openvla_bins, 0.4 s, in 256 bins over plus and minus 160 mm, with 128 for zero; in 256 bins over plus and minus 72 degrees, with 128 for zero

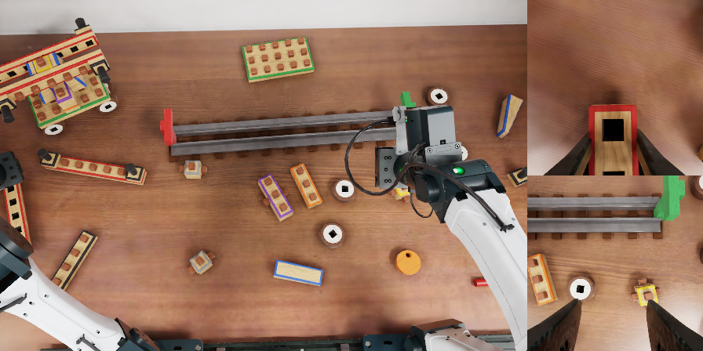R 236 -26 794, -3 -16 99, 100 -5 2, 53. L -553 -12 946, -16 -12 98, 94 -33 11, 31. Camera 898, -1 -35 -94

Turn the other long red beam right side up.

89 110 77 169 90 118 132 131 95 62 134 125 128 0
